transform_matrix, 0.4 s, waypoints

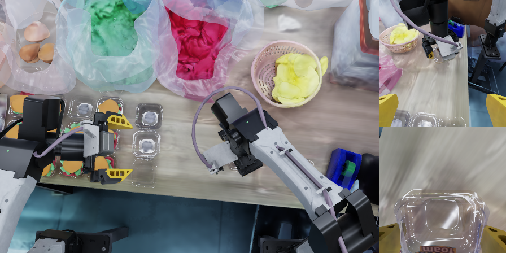R 262 -132 86, -4 -3 -100, 87 49 -5, 72. L 234 133 257, 7 -92 -38, -100 -8 1, 90. Camera 107 -8 953, 25 1 -97, 3 -100 0
right matrix: -0.487 0.872 -0.042 0.262 0.873 0.486 -0.029 -0.132 -0.005 -0.050 -0.999 0.086; gripper: 0.072
left matrix: 0.044 -0.996 0.073 0.234 -0.373 -0.084 -0.924 0.133 0.927 0.014 -0.375 0.257; gripper: 0.090

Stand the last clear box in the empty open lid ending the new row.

right matrix: -0.183 0.983 -0.014 0.254 0.962 0.182 0.204 -0.030 0.203 0.024 -0.979 0.157; gripper: 0.070
left matrix: 0.044 -0.996 0.072 0.234 -0.373 -0.083 -0.924 0.133 0.927 0.014 -0.375 0.257
